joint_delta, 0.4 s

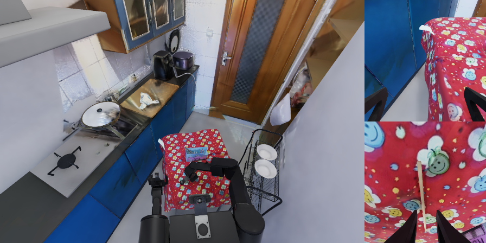R joints -66 10 100 -72 -42 50 69, 425 -28 41, 16 -18 -97, 84 55 3, 24. L joints -5 -6 1 104 6 1 -33, 438 241 97, 92 2 -39, 2 -100 0, 99. Camera -116 79 1253, 70 -4 -71, -7 -100 -1

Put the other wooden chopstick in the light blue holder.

R506484519518514508490502 L502500500503501500495500
